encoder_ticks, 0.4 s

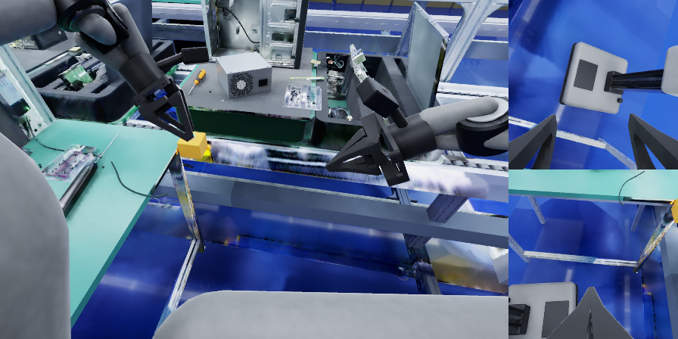R joints -59 91 -65 -138 51 4 -46, 357 -68 133, 3 84 -55, 100 -5 -1, 0. L joints -65 70 -47 -112 34 50 -87, 430 183 147, -25 -54 -80, -88 -22 42, 60. Torso joints 566. Base. Camera 61 55 414, 71 1 -70, 2 -100 0
1377,3084,1309,479,2628,2098,1525,0,1313,2842,1515,777,2440,2620,1059,60,566,0,0,2048

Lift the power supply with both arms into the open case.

1354,3082,1291,483,2631,2098,1525,0,1302,2842,1506,781,2442,2620,1059,60,590,0,0,2048
